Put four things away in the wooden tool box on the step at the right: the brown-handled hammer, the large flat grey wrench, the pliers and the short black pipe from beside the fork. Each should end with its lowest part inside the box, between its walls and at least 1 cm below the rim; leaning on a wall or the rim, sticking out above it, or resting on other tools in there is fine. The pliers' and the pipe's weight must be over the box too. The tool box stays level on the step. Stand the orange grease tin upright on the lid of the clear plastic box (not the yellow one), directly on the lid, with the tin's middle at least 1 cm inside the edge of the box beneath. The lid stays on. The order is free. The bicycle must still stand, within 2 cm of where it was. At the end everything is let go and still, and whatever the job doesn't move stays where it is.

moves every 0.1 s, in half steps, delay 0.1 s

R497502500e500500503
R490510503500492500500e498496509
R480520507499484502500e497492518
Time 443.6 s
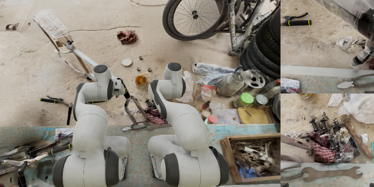C561 R542735376501600499600499503078e543650262 L451738373502600498600498506078e456650259

R466536512499474504500e496486532
R451554515498464506500e492480547
R438574516497454508500e491476561
R429588514495446506500e489474574
R423600509494440508500e486472585
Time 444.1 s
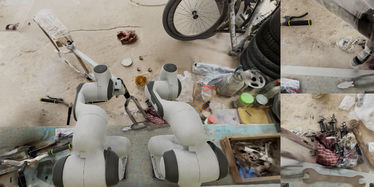C561 R534742379499600500597501525078e542649267 L451738373502600498600498506078e456650259

R418608506496436509500e484474594
R416614499496432509500e481476601
R414620490497428510500e480478605
R417624480496424512500e477482610
R419626471496424512500e476488615
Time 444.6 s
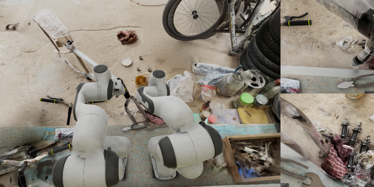C561 R518760378495600498578505563078e539645281 L451738373502600498600498506078e456650259

R425626460497424510500e472492617
R428626453498424509500e471498618
R434622442498424509500e469504617
R441616435498426509500e469510614
R450610430498428509500e468514611
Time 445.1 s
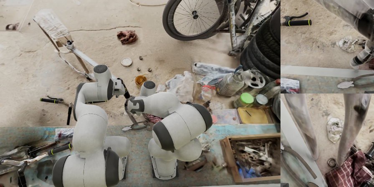C561 R505780370492599495539508592078e534644298 L451738373502600498600498506078e456650259

R459602429500430507500e467518606
R466594426501434506500e467522600
R473584427499438504500e467524593
R480576427500444503500e470526585
R488564433500450503500e474526578
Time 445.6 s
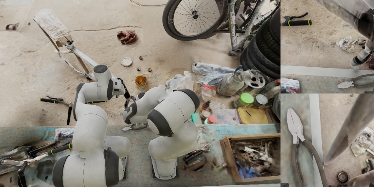C561 R497794357491599492499508600078e529647313 L451738373502600498600498506078e456650259

R496556442500458503500e478524569
R501546453499464502500e482522560
R503536462499472502500e487520550
R503526472499480502500e491516538
R503518482500488500500e492512527
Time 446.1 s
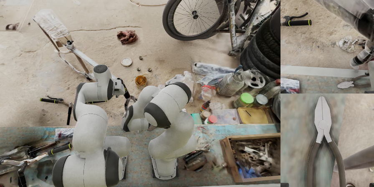C561 R496801349492599490477508597078e526650321 L451738373502600498600498506078e456650259

R506512489500494500500
R506510492
R506510492
R506510492
R506508492
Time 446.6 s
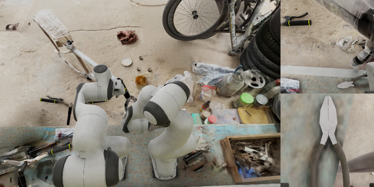C561 R496802348492599490475507597078e525650323 L451738373502600498600498506078e456650259

R505506496
R503504500
hold
hold
hold
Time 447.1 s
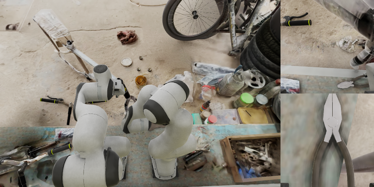C561 R497803347493599490475508596078e525651324 L451738373502600498600498506078e456650259

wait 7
R494502501503500502500
R490506500505500504500
R487512498505500506500
R486516495505500506500
R486520495505500506500
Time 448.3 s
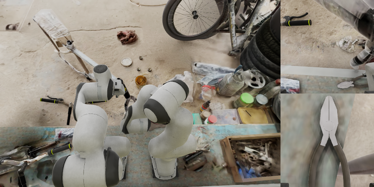C561 R494803348490599494475503597078e526652327 L451738373502600498600498506078e456650259

R492520494504500505500
R492522494
R492524494
R491524496500500503500
R491522498e503532555
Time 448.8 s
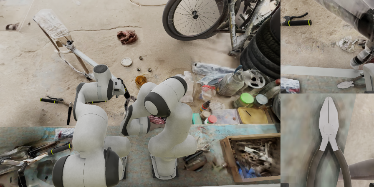C561 R493805347488599496475500597078e526656334 L451738373502600498600498506078e456650259

R492524497e505536556
R491526498
R490524500
R493522500
R496522499
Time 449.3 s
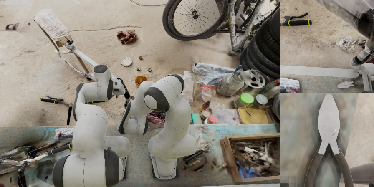C561 R492808347488599497474500597078e526660341 L451738373502600498600498506078e456650259

R498518499
R498518499
R499516502
R500516503
R502516504
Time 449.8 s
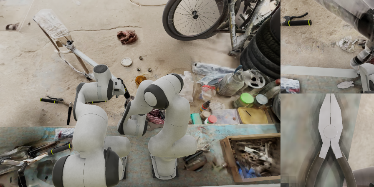C561 R492810346487599497475500597078e526662344 L451738373502600498600498506078e456650259

R502516504
R503516502
R502516504
R502516504
R500516503
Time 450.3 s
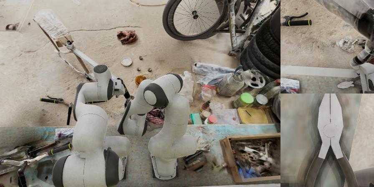C561 R492811346488599497475500597078e526664346 L451738373502600498600498506078e456650259

R500516503
R500516503
R499518504
R499518504
R499518504
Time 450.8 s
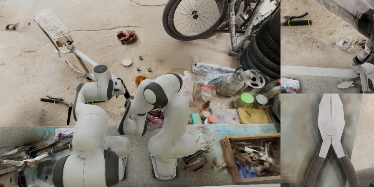C561 R492812346488599497475500597078e526665347 L451738373502600498600498506078e456650259

R500500500500500500500
hold
R500498500
R501496498
R501494498
R501494498
R501494498500500500460
R501494498500500500460
R501494498500500500460
R501494498500500500460
R501494498500500500460
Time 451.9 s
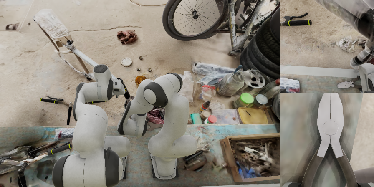C561 R492812346488599497475500597052e526664347 L451738373502600498600498506078e456650259

R501494498500500500460
R518464529498506499490
R534434561496510499490
R561404582494520498490
R580380593495526496490
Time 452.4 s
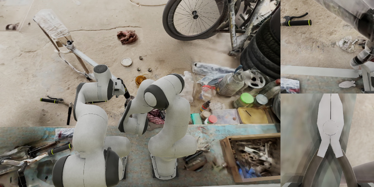C561 R496808351488599493479505598052e528658336 L451738373502600498600498506078e456650259

R590366581495532496490
R600362561494534495490
R610370541492538494490
R616376535490540493490
R621382532489544492490
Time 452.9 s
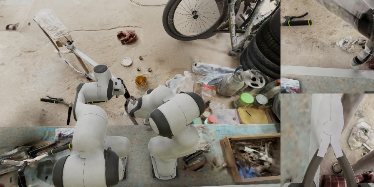C561 R513786365488599489501511599052e533645304 L451738373502600498600498506078e456650259

R623384533488544493490
R623386533488546493490
R619384535486546495490
R619384538486546495490
R618386539485546494490
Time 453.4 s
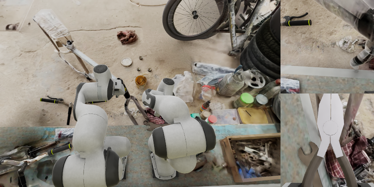C561 R536767369488598484530519594052e534645283 L451738373502600498600498506078e456650259

R584418531488534496490
R549450525492520497490
R518478519496508499490
R505492514
R503494512
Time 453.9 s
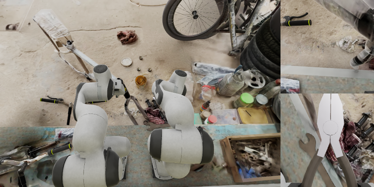C561 R546757371487598482543521588052e532646279 L451738373502600498600498506078e456650259

R502494514
R502494514
R500496513
R500500510
R498502506
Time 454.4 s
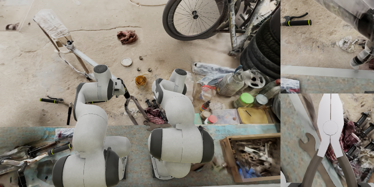C561 R546756372488598482543522588052e533645280 L451738373502600498600498506078e456650259

R499504502
hold
hold
hold
hold
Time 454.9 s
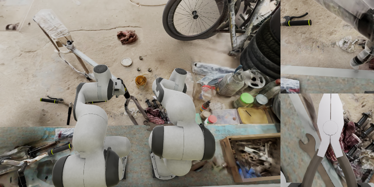C561 R546757373487597481543523587052e534645282 L451738373502600498600498506078e456650259

hold
R509498504503506500490e500500500
R531496519504520501490e506498515
R571496539506542502490e517494538
R626500558506568502490e532490567
R691510569506596502490e552488597
R756526563506618499490e575490622
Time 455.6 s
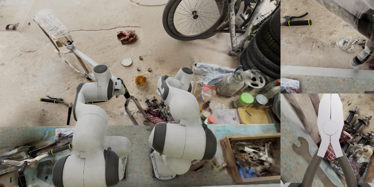C561 R559754378482598488566521572052e537644286 L451738373502600498600498506078e456650259

R703530546503590500490e564494604
R741542520500602497490e583502608
R783554481498622493490e600512606
R723542481498596493490e581512582
R777554426496612489490e598522582
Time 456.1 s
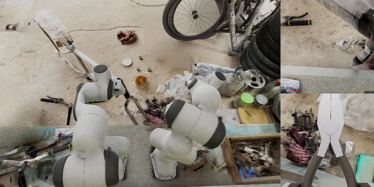C561 R606759379481598504597519512052e550644300 L451738373502600498600498506078e456650259

R690542445494578491490e572518560
R742552390491600486490e594528559
R782560317487622480490e614540554
R727548343489598482490e594536541
R743556275486606479490e613546533
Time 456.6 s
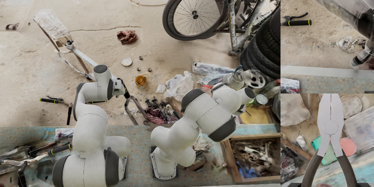C561 R650767354493599507585510448053e565648309 L451738373502600498600498506078e456650259

R656540350488572486490e579536525
R668540299483586480490e591544519
R668538249479596474490e598552509
R631528298484574478490e579544505
R618526265481574478490e582548497
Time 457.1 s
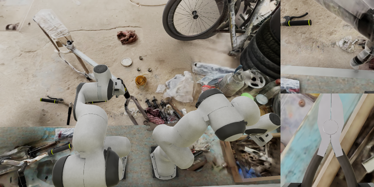C561 R680773312506600497545495411053e580655311 L451738373502600498600498506078e456650259

R596520274480570477490e578548494
R581514290480564477490e569546492
R559512339483548482490e556538492
R539510409490528487490e537528498
R525510467494512491490
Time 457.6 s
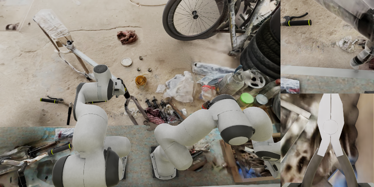C561 R692775275511598483509482402053e591661309 L451738373502600498600498506078e456650259

R518508499498504493490
R514506505
R510504503
R508504499
R507504498
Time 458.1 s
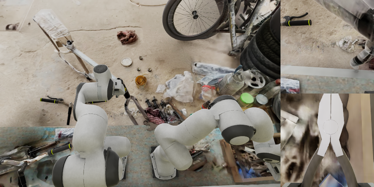C561 R694775275513598482507481402053e592662310 L451738373502600498600498506078e456650259

R504506498
R503504500
hold
hold
hold
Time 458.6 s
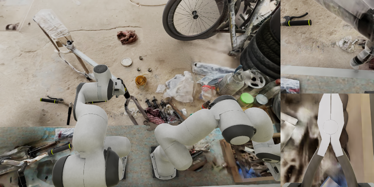C561 R694776275514597481507480402053e593663310 L451738373502600498600498506078e456650259

hold
hold
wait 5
R498530496
R498558493
R499566492
